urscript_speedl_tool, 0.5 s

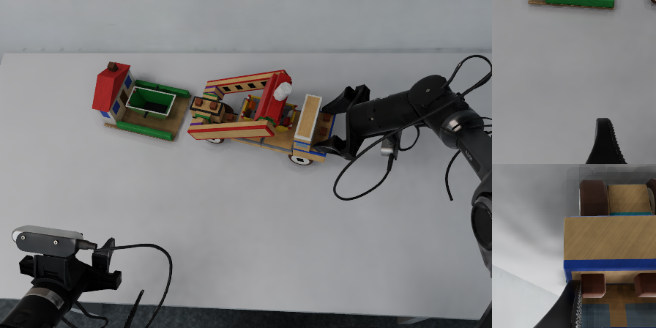R 109 744 409, -68 71 20, -29 -1 -96, 77. L -280 675 175, 11 66 75, 98 3 -17, 46. Camera 849, -5 91 41, 100 6 0

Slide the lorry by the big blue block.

speedl(in_tool([0.003, -0.001, -0.005, 0.00, 0.00, 0.01]), a=5) # right
rq_move(164) # right
speedl(in_tool([0.000, 0.001, 0.000, 0.00, 0.00, -0.01]), a=5) # left
rq_move(136) # left
